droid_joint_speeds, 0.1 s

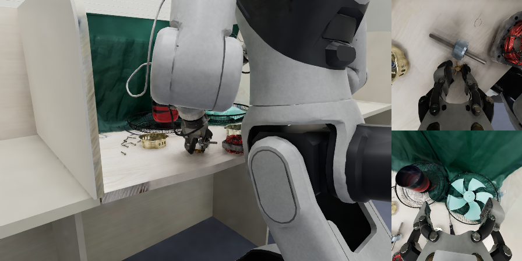R joints -88 -73 90 -127 -74 1 63, 461 -243 218, 82 13 -56, 17 -99 2, 120. L joints 104 -67 -60 -118 84 -20 -55, 229 76 15, 29 -41 -87, -82 -58 0, 21. Camera -380 590 298, 74 -61 -27, -63 -77 1

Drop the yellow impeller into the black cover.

[0.00, 0.00, 0.00, 0.00, 0.00, 0.00, 0.00, 0.00, -0.01, 0.00, -0.01, -0.05, -0.02, 0.00, -0.03, 1.00]
